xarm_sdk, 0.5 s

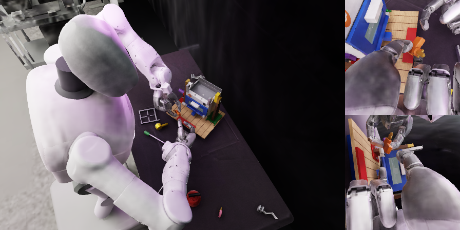R 397 -21 114, 8 100 -2, -60 7 80, 35, tips -53 -71 197, -49 -115 197, -27 -77 96, -7 -80 91, 11 -88 81. L 409 43 106, 45 -83 -32, -72 -13 -68, 8, tips -43 86 188, -44 102 189, -27 77 97, -6 80 92, 12 87 83. Camera 120 -559 1063, 22 52 -83, 92 -40 -1
right.set_servo_cartesian([397.3, -21.1, 114.2, 91.4, 37.0, 176.0])
right.set_gripper_position(316)
right.move_thumb(-52.8, -71.4, 197.0)
right.move_index(-48.7, -114.9, 196.7)
right.move_middle(-27.1, -77.3, 96.4)
right.move_ring(-6.6, -79.8, 91.0)
right.move_little(11.0, -87.9, 81.0)
left.set_servo_cartesian([408.5, 43.5, 105.6, -115.5, -41.4, -134.0])
left.set_gripper_position(67)
left.move_thumb(-43.4, 86.5, 188.4)
left.move_index(-43.6, 101.7, 188.9)
left.move_middle(-27.2, 77.1, 97.2)
left.move_ring(-6.5, 80.5, 92.4)
left.move_little(12.0, 87.3, 83.3)

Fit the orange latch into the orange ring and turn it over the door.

right.set_servo_cartesian([362.3, -88.4, 106.2, 88.6, 7.9, 186.5])
right.set_gripper_position(421)
right.move_thumb(-54.7, -67.8, 197.8)
right.move_index(-50.5, -119.3, 197.7)
right.move_middle(-27.0, -77.2, 96.6)
right.move_ring(-6.6, -79.9, 90.9)
right.move_little(11.0, -88.0, 80.9)
left.set_servo_cartesian([396.8, 24.3, 107.8, -104.9, -16.2, -160.2])
left.set_gripper_position(0)
left.move_little(12.0, 87.4, 83.1)
